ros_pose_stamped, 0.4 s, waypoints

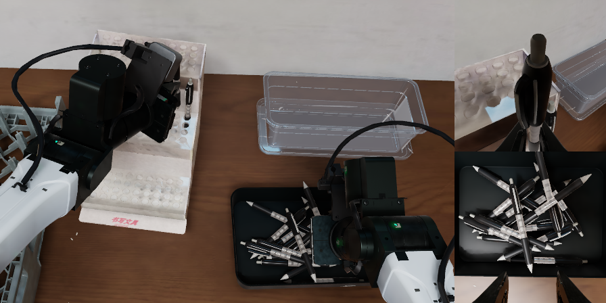R 307 -243 159, 41 1 -91, 3 -100 0, 32. L 509 0 264, 76 -55 -34, -59 -81 -2, 9. Camera 2 -7 879, 53 -10 -84, -4 -100 9
right_pose: {position: {x: 0.3066, y: -0.2431, z: 0.1589}, orientation: {x: -0.978, y: -0.015, z: -0.209, w: 0.001}}
right_gripper: {position: 0.0323}
left_pose: {position: {x: 0.5094, y: 0.0004, z: 0.2640}, orientation: {x: 0.777, y: -0.258, z: 0.548, w: 0.171}}
left_gripper: {position: 0.0092}

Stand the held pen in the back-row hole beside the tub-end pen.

right_pose: {position: {x: 0.3256, y: -0.2349, z: 0.0913}, orientation: {x: -0.991, y: -0.122, z: -0.051, w: -0.010}}
right_gripper: {position: 0.0335}
left_pose: {position: {x: 0.5086, y: 0.0018, z: 0.2570}, orientation: {x: 0.787, y: -0.255, z: 0.537, w: 0.168}}
left_gripper: {position: 0.0000}
